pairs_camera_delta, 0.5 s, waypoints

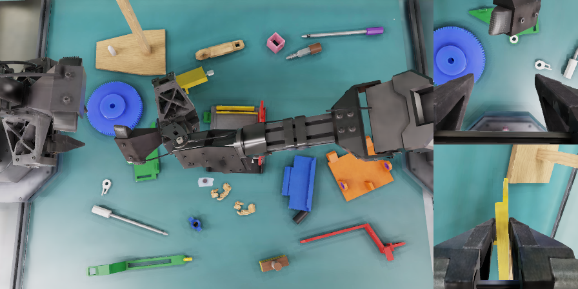R -92 -109 785, -22 -57 79, -27 -74 -61, 10. L -220 -29 601, 37 20 91, 1 97 -22, 51. Camera 792, -5 -22 -97

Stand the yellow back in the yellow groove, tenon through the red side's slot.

R: position x=-4 y=-3 z=-10 rotation rx=+0.0 ry=-1.3 rz=+0.3 grip=-10 | L: position x=+0 y=+0 z=+0 grip=-1
